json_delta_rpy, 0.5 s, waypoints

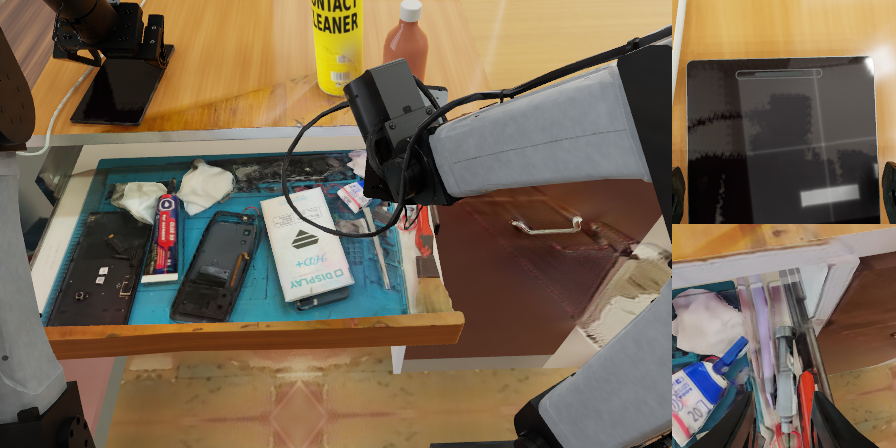R 353 -128 80, 69 -16 -71, -20 -98 2, 29. L 558 267 128, 47 -3 -88, -9 -100 -1, 98. Camera -92 -30 545, 62 0 -79, -3 -100 -2

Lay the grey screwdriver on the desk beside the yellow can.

{"right": {"position": {"x": 3.8, "y": -0.3, "z": -0.7}, "rotation": {"roll": 0.2, "pitch": -0.4, "yaw": 0.0}, "grip": 0.28}, "left": {"position": {"x": -2.3, "y": 0.2, "z": 6.6}, "rotation": {"roll": 0.0, "pitch": 0.3, "yaw": 0.0}, "grip": 1.00}}
